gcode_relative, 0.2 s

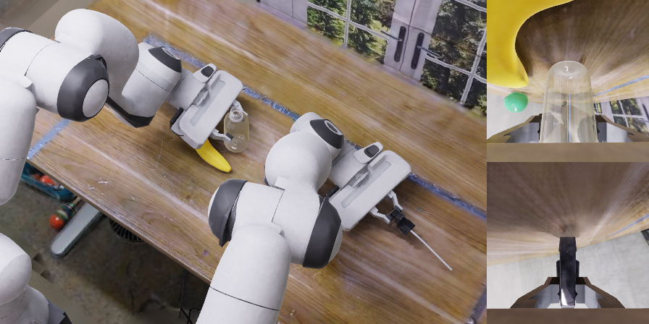R 627 -281 64, -21 -96 -18, 94 -25 24, 16. L 617 126 74, 8 -93 -36, 100 9 -1, 57. Camera -155 -428 1438, 44 30 -85, 57 -82 0

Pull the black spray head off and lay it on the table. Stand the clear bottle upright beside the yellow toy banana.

T1 G91 G1 X-0.1 Y0.4 Z-5.5 A0.0 B0.0 C0.0 S9.1
T2 G91 G1 X-0.1 Y-0.4 Z-1.3 A0.0 B0.0 C0.0 S50.2
